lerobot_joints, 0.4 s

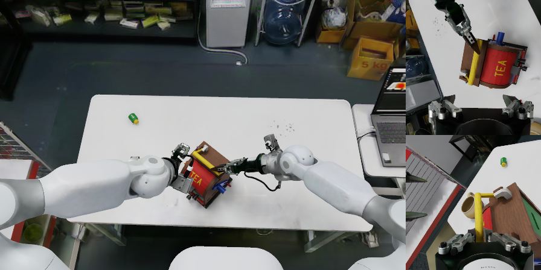R joints 26 39 -81 90 110 -29 -27, 494 -17 226, 9 86 -51, 56 -47 -69, 15. L joints 103 55 -69 -122 -47 32 20, 481 84 312, 50 -19 -85, -76 38 -53, 88. Camera 48 -13 1338, 46 3 -89, 3 -100 -2
{"right_j1.pos": 26.4, "right_j2.pos": 39.1, "right_j3.pos": -81.5, "right_j4.pos": 90.1, "right_j5.pos": 110.1, "right_j6.pos": -29.0, "right_j7.pos": -27.5, "right_grip.pos": 16, "left_j1.pos": 102.5, "left_j2.pos": 54.9, "left_j3.pos": -68.6, "left_j4.pos": -122.5, "left_j5.pos": -46.6, "left_j6.pos": 32.5, "left_j7.pos": 19.9, "left_grip.pos": 98}

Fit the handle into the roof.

{"right_j1.pos": 25.9, "right_j2.pos": 42.4, "right_j3.pos": -85.0, "right_j4.pos": 80.7, "right_j5.pos": 115.5, "right_j6.pos": -32.2, "right_j7.pos": -39.8, "right_grip.pos": 0, "left_j1.pos": 102.5, "left_j2.pos": 54.9, "left_j3.pos": -68.6, "left_j4.pos": -122.5, "left_j5.pos": -46.6, "left_j6.pos": 32.5, "left_j7.pos": 19.9, "left_grip.pos": 98}
